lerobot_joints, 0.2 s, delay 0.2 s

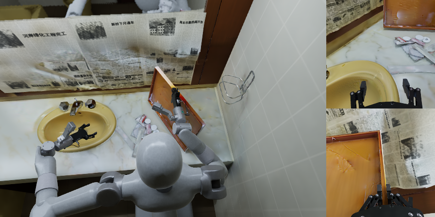R joints 23 19 -32 -129 -80 48 56, 516 -97 355, 99 8 -13, 15 -26 96, 9. L joints 41 74 -26 -81 -58 -7 -63, 380 423 166, 59 -68 -43, -76 -65 0, 71. Camera -104 1 1320, 46 -3 -89, -6 -100 0
{"right_j1.pos": 22.8, "right_j2.pos": 18.7, "right_j3.pos": -31.6, "right_j4.pos": -128.5, "right_j5.pos": -79.8, "right_j6.pos": 48.3, "right_j7.pos": 55.7, "right_grip.pos": 13, "left_j1.pos": 40.5, "left_j2.pos": 74.4, "left_j3.pos": -25.6, "left_j4.pos": -81.3, "left_j5.pos": -57.7, "left_j6.pos": -6.7, "left_j7.pos": -62.5, "left_grip.pos": 100}

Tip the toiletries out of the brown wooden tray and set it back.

{"right_j1.pos": 15.2, "right_j2.pos": 18.6, "right_j3.pos": -20.3, "right_j4.pos": -131.4, "right_j5.pos": -75.5, "right_j6.pos": 48.0, "right_j7.pos": 56.2, "right_grip.pos": 0, "left_j1.pos": 40.5, "left_j2.pos": 74.4, "left_j3.pos": -25.6, "left_j4.pos": -81.3, "left_j5.pos": -57.7, "left_j6.pos": -6.7, "left_j7.pos": -62.5, "left_grip.pos": 100}
